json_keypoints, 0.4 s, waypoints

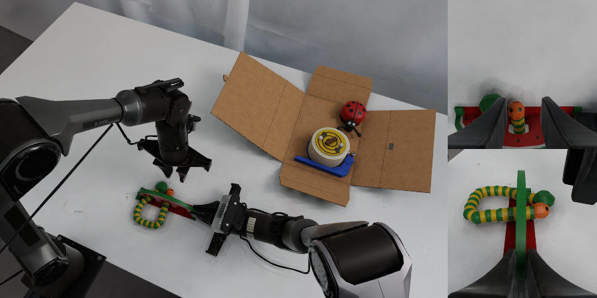R 219 103 20, -7 94 -35, 100 7 1, 8. L 272 179 57, -17 -3 -98, 9 -100 1, 28. Camera 26 -50 732, 45 20 -87, 41 -91 0
{"right": {"points": [227.2, -9.4, 62.2, 205.4, 101.8, 20.3, 233.2, 103.9, 20.6]}, "left": {"points": [293.4, 182.7, 175.5, 274.5, 155.2, 57.7, 270.4, 203.2, 57.0]}}

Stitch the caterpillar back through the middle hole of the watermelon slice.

{"right": {"points": [228.0, -9.1, 62.9, 210.2, 102.2, 20.5, 230.2, 103.7, 20.6]}, "left": {"points": [290.8, 189.5, 134.2, 265.5, 161.8, 17.7, 262.2, 210.8, 17.1]}}
